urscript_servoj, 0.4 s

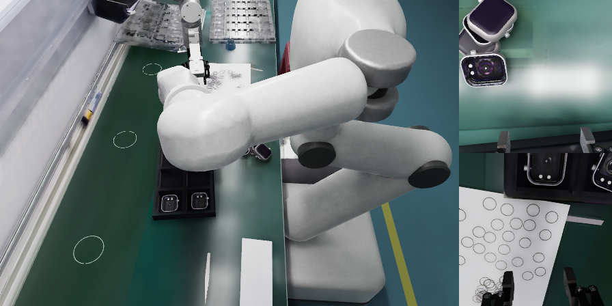R joints 108 44 -132 -104 30 32 51, 378 -206 117, 0 0 -100, 96 27 0, 47. L joints -91 25 121 -96 -6 -25 -60, 274 75 82, -33 -10 -94, -7 99 -8, 66. Camera 199 689 818, 5 -64 -77, -100 -8 0
servoj([1.8790, 0.7765, -2.3121, -1.8197, 0.5208, 0.5519, 0.8980]) # right
rq_move(87) # right
servoj([-1.5858, 0.4390, 2.1071, -1.6809, -0.1105, -0.4449, -1.0405]) # left
rq_move(17) # left

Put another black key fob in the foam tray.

servoj([1.8426, 0.8061, -2.2595, -1.8206, 0.4716, 0.5681, 0.9336]) # right
rq_move(85) # right
servoj([-1.5346, 0.3468, 2.0881, -1.6337, -0.1744, -0.4104, -1.0448]) # left
rq_move(16) # left
